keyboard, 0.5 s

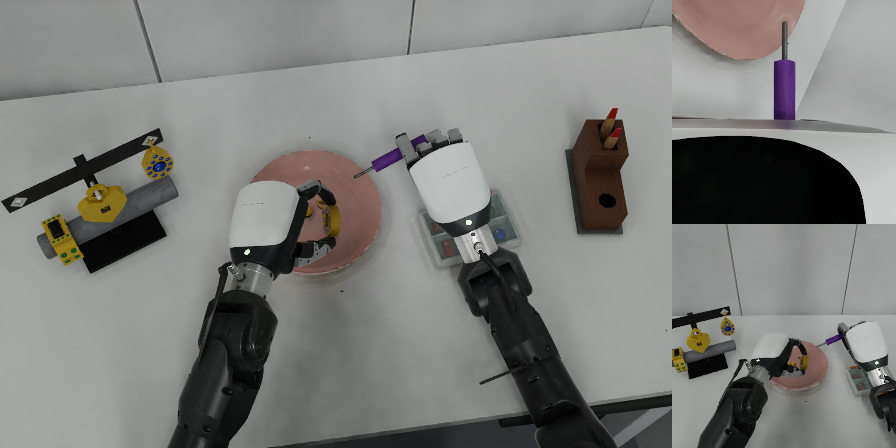R 99 982 620, -50 56 65, -47 -82 34, 15, tips -58 135 171, -52 172 165, -41 122 106, -58 127 97, -85 124 93. L -10 1005 519, 58 75 32, 1 -40 91, 42, tips -5 121 187, -6 183 181, 5 124 115, 23 129 113, 45 130 116. Camera 1093, 0 89 46, 100 0 0

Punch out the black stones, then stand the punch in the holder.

R> x15 L> d6 s32 i3 e7 j18 x19
